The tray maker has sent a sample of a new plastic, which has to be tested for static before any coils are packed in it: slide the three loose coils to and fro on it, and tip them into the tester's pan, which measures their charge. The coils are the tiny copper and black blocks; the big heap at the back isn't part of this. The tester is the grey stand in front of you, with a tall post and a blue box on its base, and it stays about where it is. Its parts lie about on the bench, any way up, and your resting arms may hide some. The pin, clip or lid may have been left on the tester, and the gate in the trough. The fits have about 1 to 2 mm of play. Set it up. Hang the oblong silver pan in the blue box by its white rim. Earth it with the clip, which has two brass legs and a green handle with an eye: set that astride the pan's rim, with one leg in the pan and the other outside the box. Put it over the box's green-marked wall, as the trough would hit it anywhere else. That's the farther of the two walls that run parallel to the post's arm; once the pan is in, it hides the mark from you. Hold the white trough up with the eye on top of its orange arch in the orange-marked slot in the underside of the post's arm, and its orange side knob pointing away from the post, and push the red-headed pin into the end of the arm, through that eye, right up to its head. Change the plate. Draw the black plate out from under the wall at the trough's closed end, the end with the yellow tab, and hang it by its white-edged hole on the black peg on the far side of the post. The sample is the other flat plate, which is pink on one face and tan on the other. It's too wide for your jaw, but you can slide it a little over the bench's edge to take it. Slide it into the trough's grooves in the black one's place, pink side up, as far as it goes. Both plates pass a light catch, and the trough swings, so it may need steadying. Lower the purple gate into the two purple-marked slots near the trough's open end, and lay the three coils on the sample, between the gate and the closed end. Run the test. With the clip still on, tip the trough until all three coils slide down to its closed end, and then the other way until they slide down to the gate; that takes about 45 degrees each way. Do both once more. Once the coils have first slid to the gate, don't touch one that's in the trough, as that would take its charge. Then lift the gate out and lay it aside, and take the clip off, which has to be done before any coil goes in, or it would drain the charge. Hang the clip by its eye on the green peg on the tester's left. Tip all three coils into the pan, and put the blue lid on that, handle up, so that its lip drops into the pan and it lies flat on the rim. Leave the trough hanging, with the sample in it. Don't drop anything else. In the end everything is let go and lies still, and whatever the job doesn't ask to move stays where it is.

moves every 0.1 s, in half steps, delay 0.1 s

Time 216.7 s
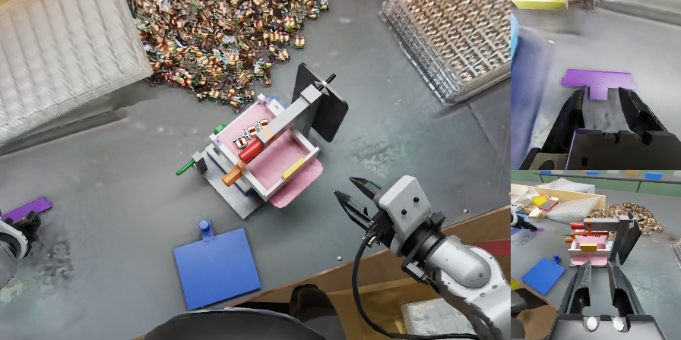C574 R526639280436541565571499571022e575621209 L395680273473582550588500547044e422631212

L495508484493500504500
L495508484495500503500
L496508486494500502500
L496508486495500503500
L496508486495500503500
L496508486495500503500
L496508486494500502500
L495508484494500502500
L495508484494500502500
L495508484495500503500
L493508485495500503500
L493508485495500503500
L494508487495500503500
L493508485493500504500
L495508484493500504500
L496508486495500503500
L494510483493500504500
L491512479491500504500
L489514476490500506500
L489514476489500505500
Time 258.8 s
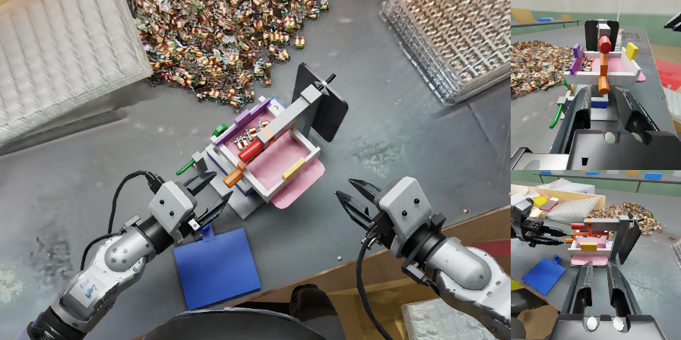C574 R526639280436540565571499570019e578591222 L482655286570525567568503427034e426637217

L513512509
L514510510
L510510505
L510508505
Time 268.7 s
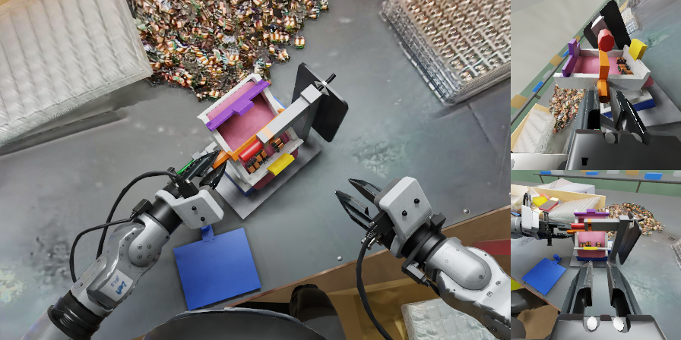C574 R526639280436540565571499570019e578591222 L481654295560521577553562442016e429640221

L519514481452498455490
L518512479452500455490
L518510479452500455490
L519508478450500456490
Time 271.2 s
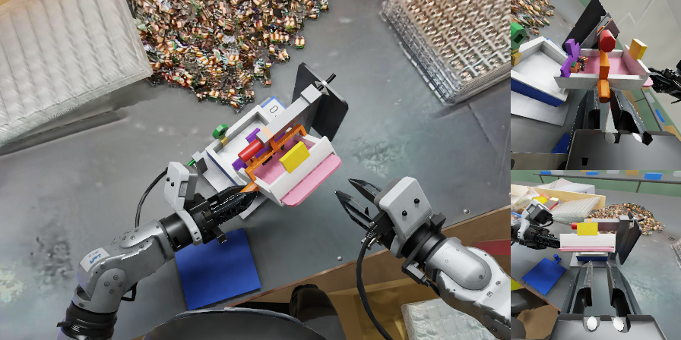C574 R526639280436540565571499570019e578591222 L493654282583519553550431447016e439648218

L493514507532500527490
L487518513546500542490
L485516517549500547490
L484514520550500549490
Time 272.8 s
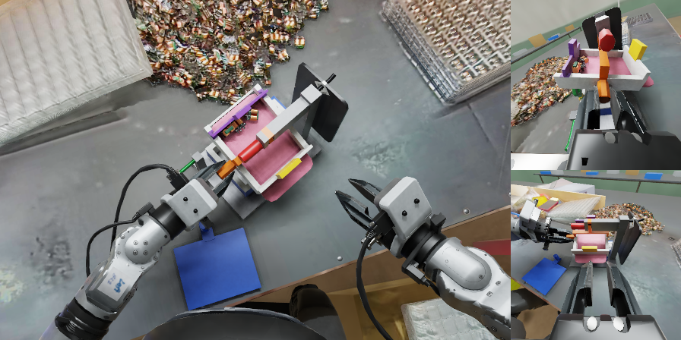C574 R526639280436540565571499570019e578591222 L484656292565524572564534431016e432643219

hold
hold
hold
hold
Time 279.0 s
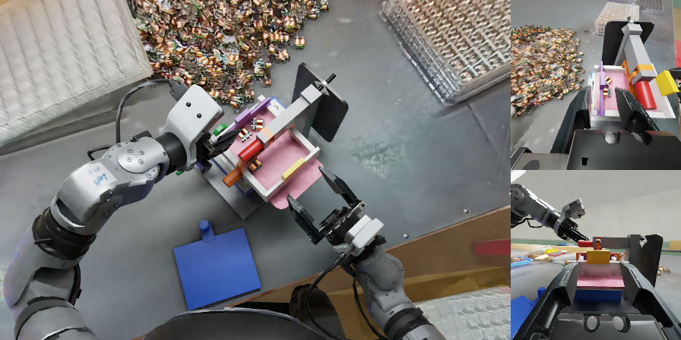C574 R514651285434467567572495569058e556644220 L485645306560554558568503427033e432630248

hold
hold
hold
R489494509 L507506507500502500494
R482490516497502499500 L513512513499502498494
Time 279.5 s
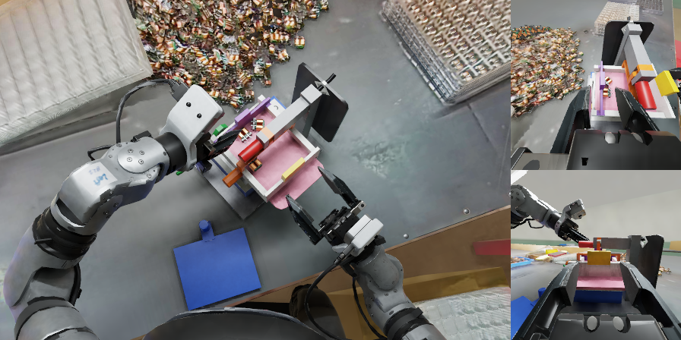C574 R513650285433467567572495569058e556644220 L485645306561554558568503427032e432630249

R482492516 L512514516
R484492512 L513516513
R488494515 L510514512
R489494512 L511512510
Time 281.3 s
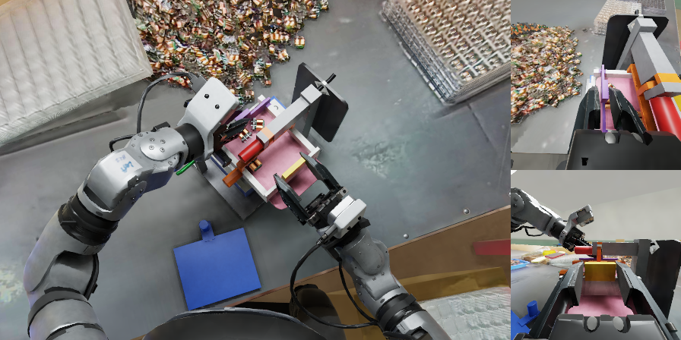C574 R508647290434468568573496569042e555644223 L490649311561554558568502426011e437631252

R500500500500500500461 L500500500500500500493
R500500500500498500461 L500500500500500500493
R500500500500498500461 L500500500500500500493
L500490500
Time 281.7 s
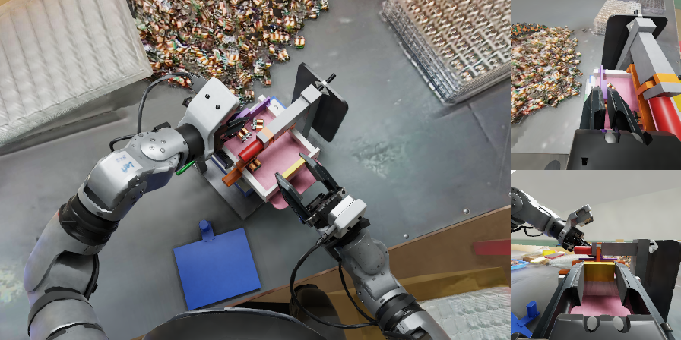C574 R508647290434468568573496568040e555644223 L490649311561554558567502426008e437631252

L500480500
L500470500
L500464500
L500460500
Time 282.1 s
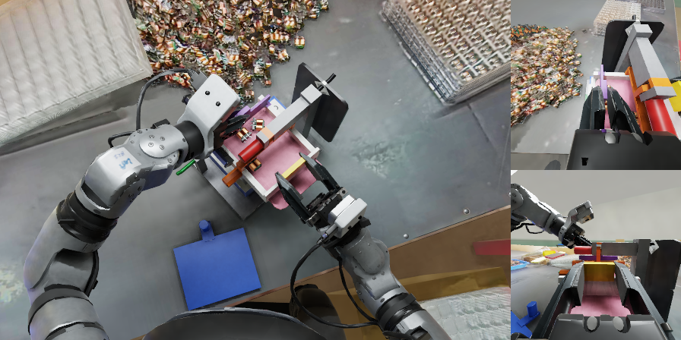C574 R508647290434468568573496569040e555644223 L490647311561555557567503426008e437630253

L499458498
L462462474492498491493
L425466450485494484493
L398478437480488472493
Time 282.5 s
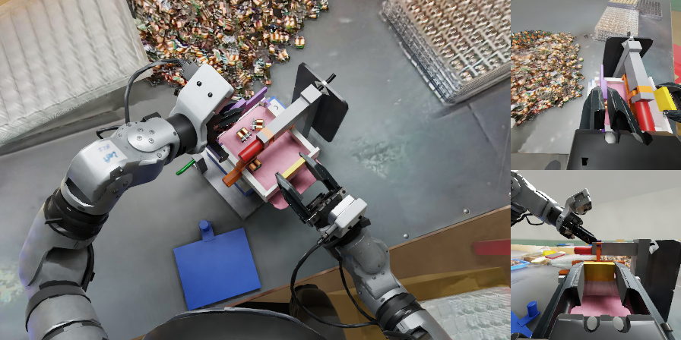C574 R508647290434468568572496569040e555644223 L486640310561554558569500428008e435628252

L402484432477488465493
L402502440477486457493
L403512448478484455493
L404526455477480453493
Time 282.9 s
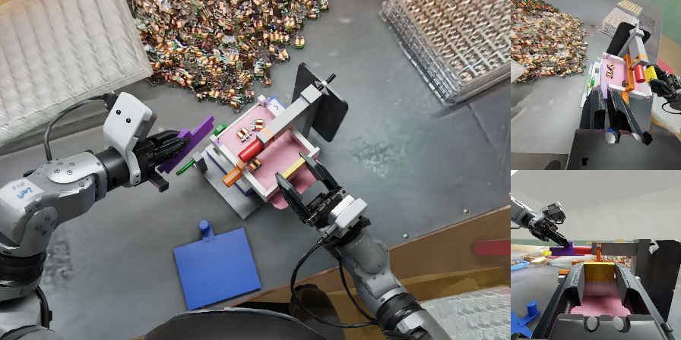C574 R508647290434468568572496569040e555644223 L467644298565552555573474437008e424629236

L399532461477478453493
L407550467475476454493
L415566471472476453493e510520456
L436584474469476451493e518532476
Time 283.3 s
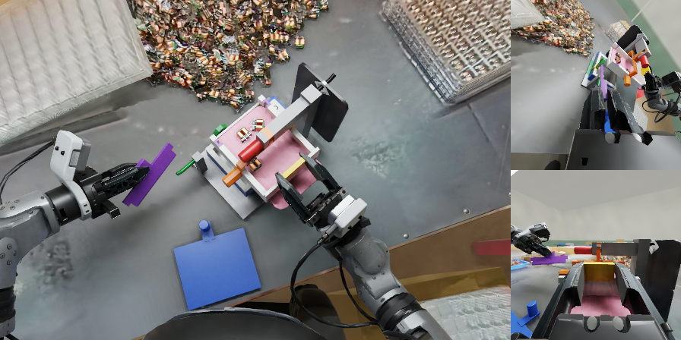C574 R508647290434468568572496569040e555644223 L452653289572542556569444453008e421631222

L445602474467476452493
L459594474468480461493
L470582476472484468493
L484562482484492482493
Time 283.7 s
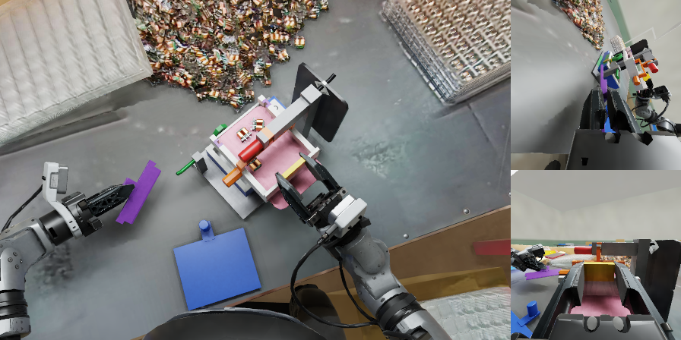C574 R508647290434468568572496569040e555644223 L444668286574531559555421473008e425636221

L491554487490496492493
L497542488
L498536489
L499522491
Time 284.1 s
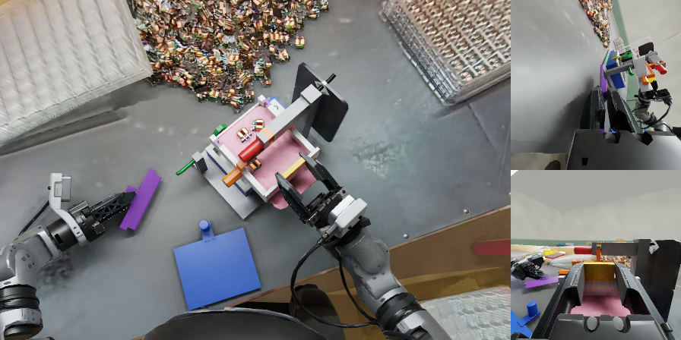C574 R508647290434468568572496569040e555644223 L443676285574530560551417478008e427638223

L499514491
L499506491
L499504491
L499504491
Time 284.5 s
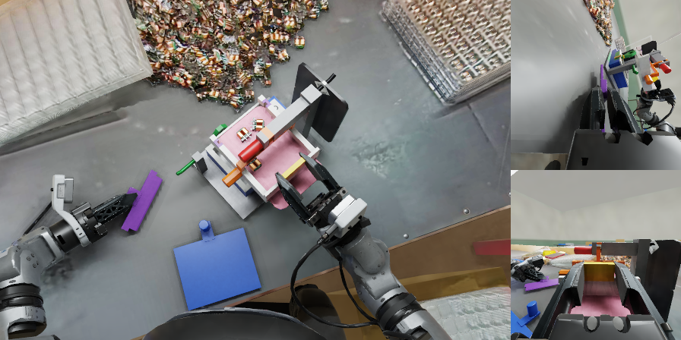C574 R508647290434468568572496569040e555644223 L443678285574530560551417479008e427638224

L499504491
L499506491
L499506491
L498504494
L498504494
L498502494
L498502494
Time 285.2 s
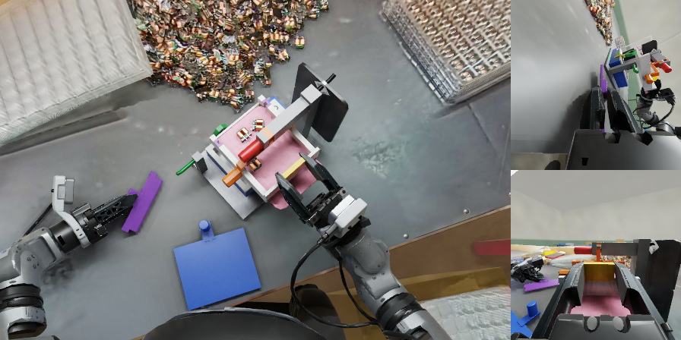C574 R508647290434468568572496569040e555644223 L443678284574530560551417479008e427638223

L500502496
L498502497
L498502497
L498502497
L500502496
L500502496
L498500497
L498500497
L498500497
L498500497
L498500497
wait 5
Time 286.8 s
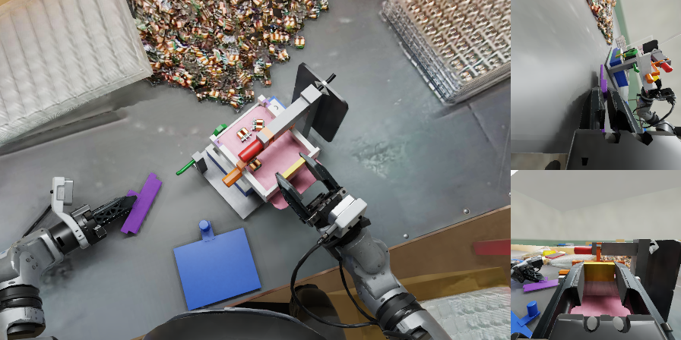C574 R508647290434468568572496569040e555644223 L443678284574531560551417480008e427638223

hold
hold
R500498500 L500502500500500500515
L500502500500500500515
R500498500499500498490 L485502488500500500512
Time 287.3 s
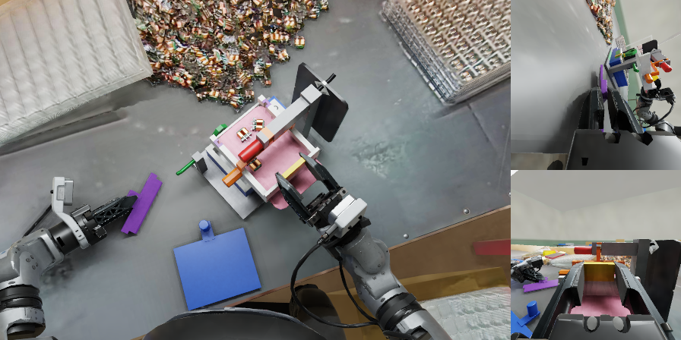C574 R508647290434468568572496569040e555644223 L443678284574531560551416479015e427638223

L472502478
R500498500496502498490 L459504469
R500498500 L458506468
L467494474
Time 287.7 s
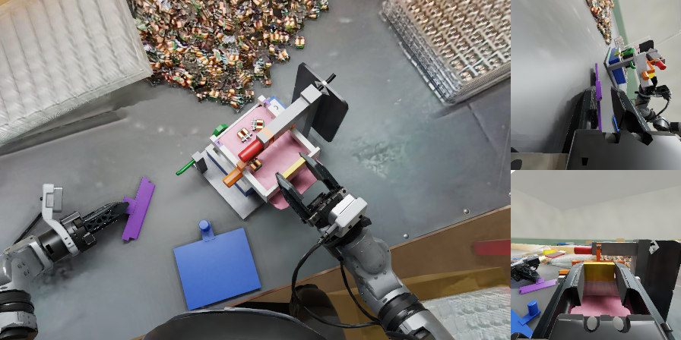C574 R508647290433469568572496569040e556644223 L439677280575529560550416479021e426637222

R500498500496500498490 L475482480
L482470487
R500498500 L487462494
R500498500497502499490 L504456509518512513500
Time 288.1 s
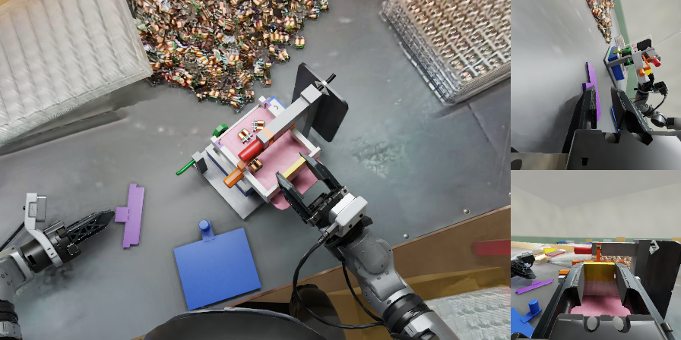C574 R508647290433471568572496569040e557643223 L435675276575531559551416480021e424634220

L520450523536526527500
R500498500498502497490 L531446533549536535500
R500498500 L532450532552538540500
R500496500496500498490 L533454533552538540500
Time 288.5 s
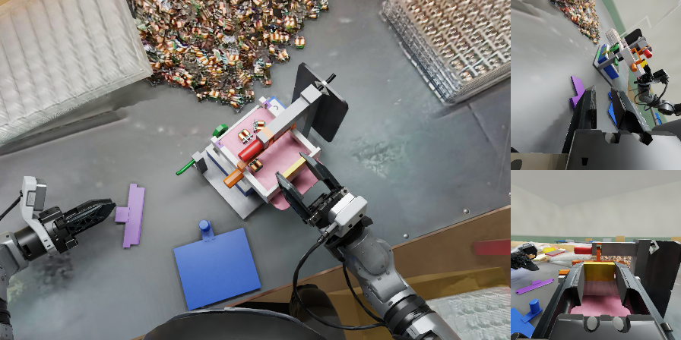C574 R508647290433473569572496569040e558643223 L438666280579530553556430456021e422632219

L534458531552540540500
R500498500496500498490 L532468532552540540500
L531474530550538541500
R500498500 L531484530550538541500
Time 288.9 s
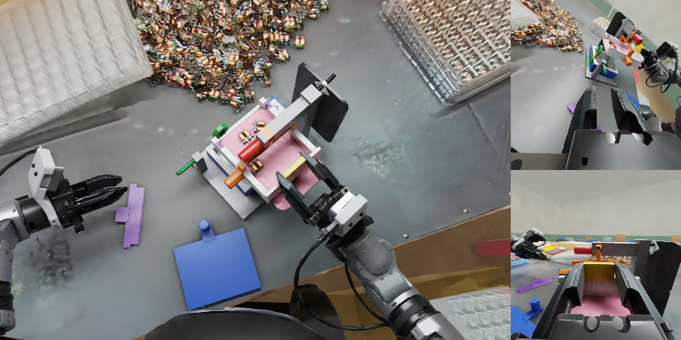C574 R508646290432475569572496569040e559642222 L444658287584533543554460426021e422631223

R500498500497502499490 L531490530552538540500
L531496533552538540500
R500498500496502498490 L529506531549538540500
R500498500 L531508530550538541500
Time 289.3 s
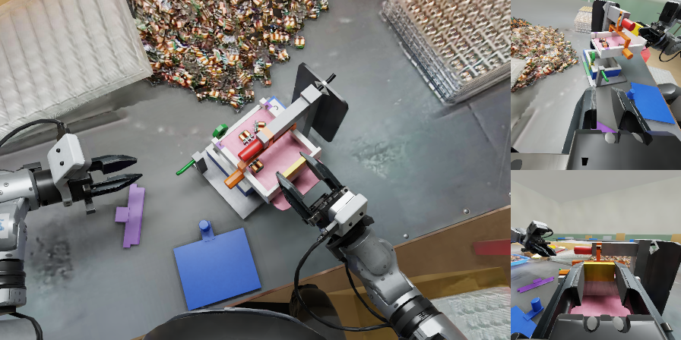C574 R508646290432476570572496569040e560641222 L450654293585540534538497408021e423631230

R500498500496500498490 L531508530552538540500
R500498500 L532508532552538540500
R500498500496500498490 L532508532551540539500
R500498500 L532508532549540540500
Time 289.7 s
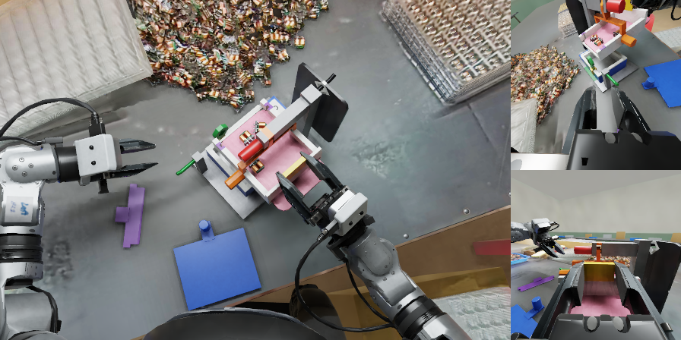C574 R508646290432478570572496569040e561641222 L457654298582549528513532406021e426632238

R500498500 L532508532549540540500
R500498500496500498490 L532508532551538539500
L533506533551538539500
R500498500 L535506532551540539500
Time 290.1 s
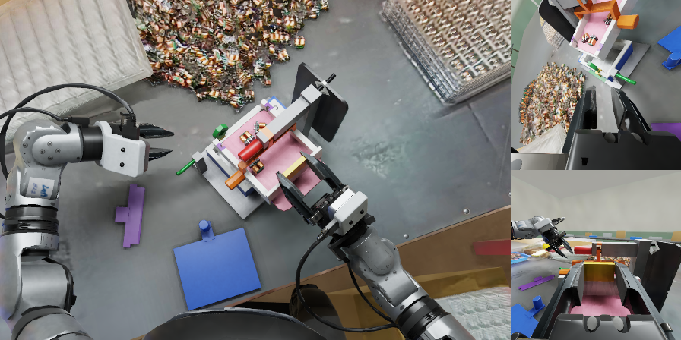C574 R508646290431480570572496569040e562640222 L463654304576560525481557420021e431630246

R499498498497502499490 L536504534551540539500
L532506527542536532500
R500498500496502498490 L526504522536530527500
R500498500 L528512513521518515500
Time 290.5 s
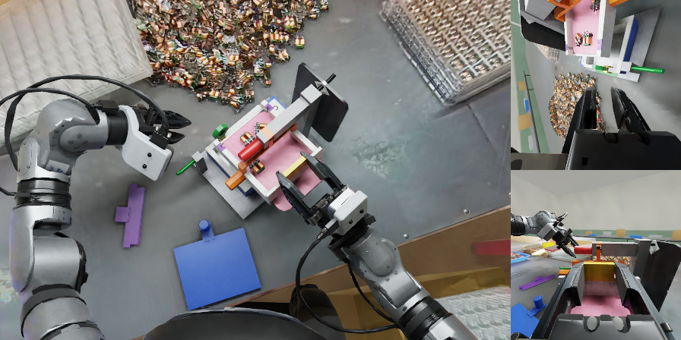C574 R508646290432482571572496569040e563639222 L469654309569568527453569445021e435627253

R502498499496500498490 L533518507510508508500
R502498499 L535514506
R500498500496500498490 L530508507
L520500509
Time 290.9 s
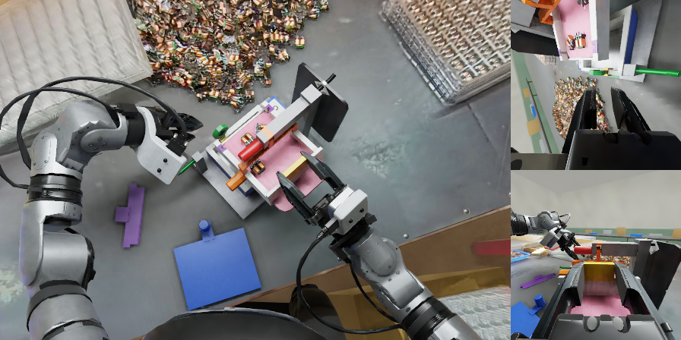C574 R508645290431484571572496569040e563639222 L473657309566570527447569451021e437628254

L514496507
L509494506
L509492506
L509492506
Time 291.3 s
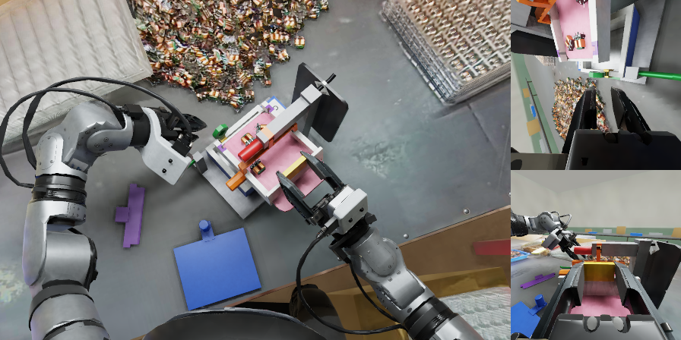C574 R508645290431485571572496569040e564638222 L474658309566570527446569451021e437628254

L510490505
L510492505
L506492506
L506492506
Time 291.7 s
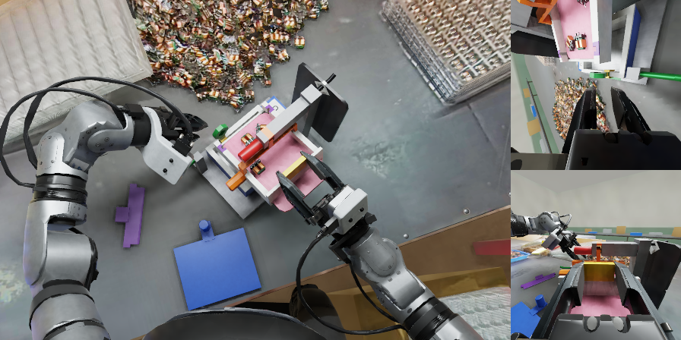C574 R508645290432485571572497569040e564638221 L474658309566570527446569452021e437628254

L506492506
L507494503
L507494503
L507494503
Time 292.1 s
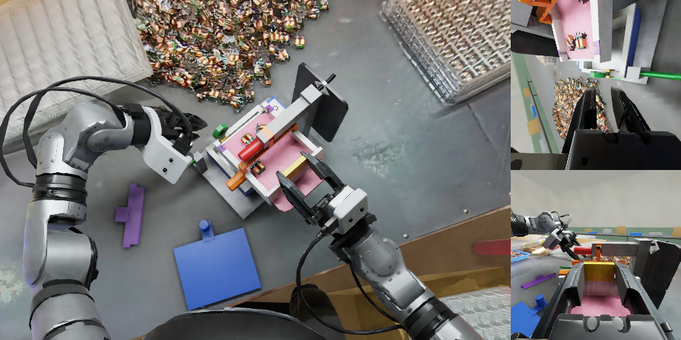C574 R508645290431485571572497569040e564638221 L474658310566570527446569452021e437628254

L507494503
L507494503
L505494504
L505494504
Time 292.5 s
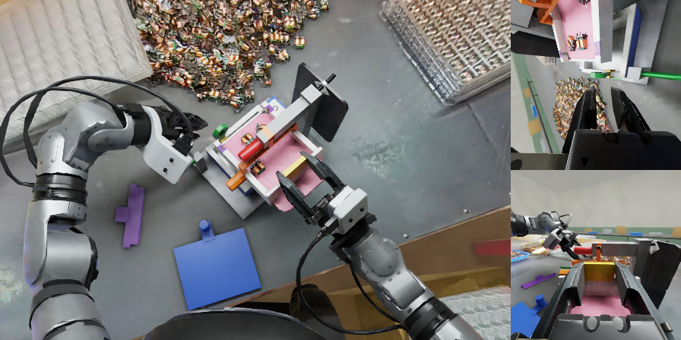C574 R508645290431485571572497569040e564638221 L474658310566570527446569452021e437628254

L505496504
L507494503
L507494503
L507492503
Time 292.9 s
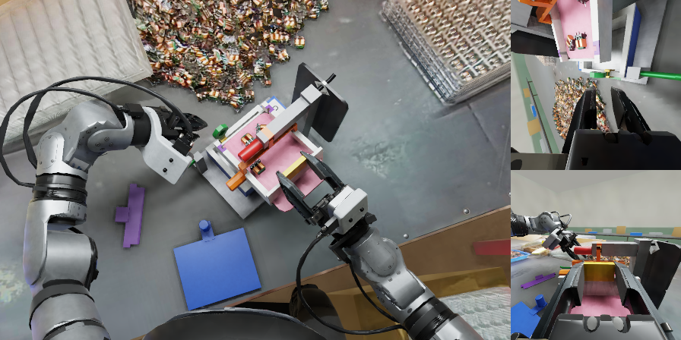C574 R508645290431485571572497569040e564638221 L474658310566570527446569452021e437628254

L505494504
L505494504
L507494503
L507494503
L507494503
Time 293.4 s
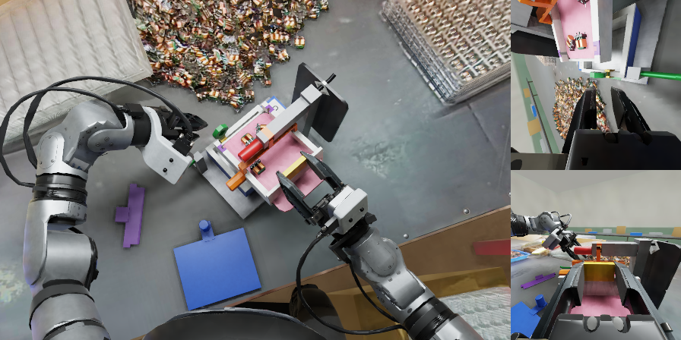C574 R508645290431485571572497569040e564638221 L474658310566570527446569452021e437628254

L505494504
L507494503
L517502504505498497518
L526508507507494496518
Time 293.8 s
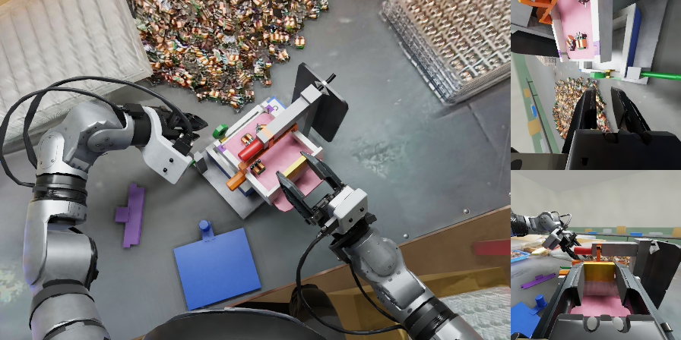C574 R508645290431485571572497569040e564638221 L474658310566570527447569452025e437629254

L524504508507494496511
L523500509505496497500
L520500509
L522504508
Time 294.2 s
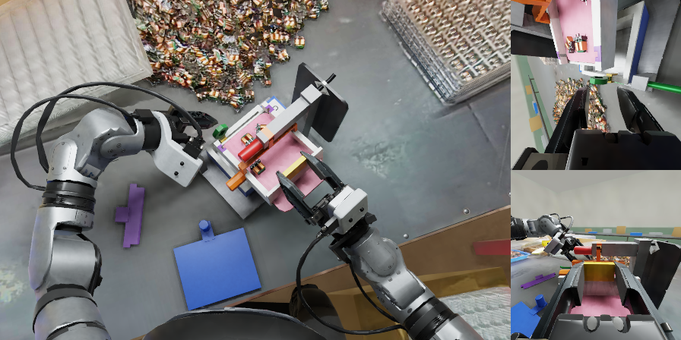C574 R508645290431485571572497569040e564638221 L477660310566568530449571451039e438631253

L518506505
L515504505
L516504502
L516506502
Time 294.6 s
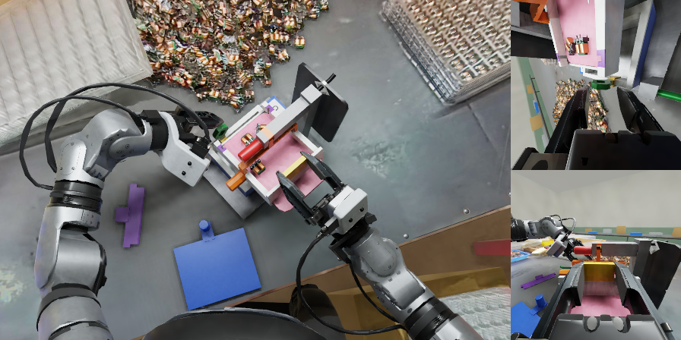C574 R508645290431485571572497569040e564638221 L479661311566568531450572451039e439632253

L517506501
L514506500
L512504500
L511502498
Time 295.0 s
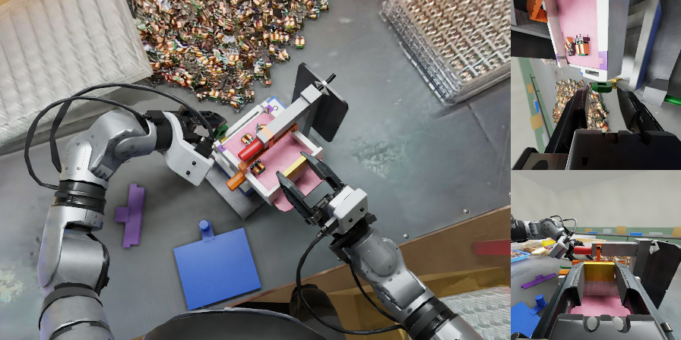C574 R508645290431485571572497569040e564638221 L481662311566568532450572451039e440632253

L511500498
L511500498
L511500498
L508500497
L509500496
L508500497
L508500497
L509500496
L508500497
L509500496
L509500496
L508500497
L508500497
L508500497
L508500497
L509500496
L508500497
L506500498
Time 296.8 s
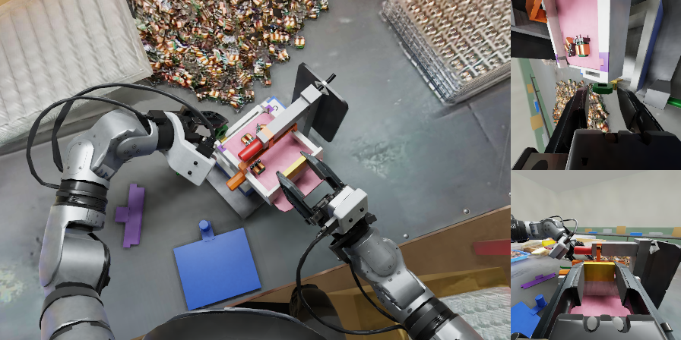C574 R508645290431485571572497569040e564638221 L481662311566568532450572452039e440632254

L506500498
L506500498
L505500497
L505500497500502500461
L505500497500502500461
L503500501500500500473
L501500502500500500473
